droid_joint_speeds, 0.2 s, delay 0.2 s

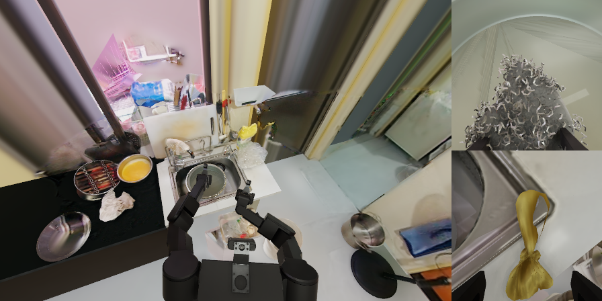R joints -40 8 63 -83 -16 -75 76, 509 -65 64, 58 -16 -80, -27 -96 0, 64. L joints 50 -14 -47 39 46 14 -46, 653 215 -20, 51 -1 -86, -3 -100 -1, 43. Camera -76 65 1231, 63 1 -78, 5 -100 3

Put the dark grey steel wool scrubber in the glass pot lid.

[0.11, -0.21, -0.32, 0.47, -0.33, 0.10, -0.62, 0.35, 0.00, -0.02, 0.00, 0.07, 0.00, 0.02, -0.04, 0.41]
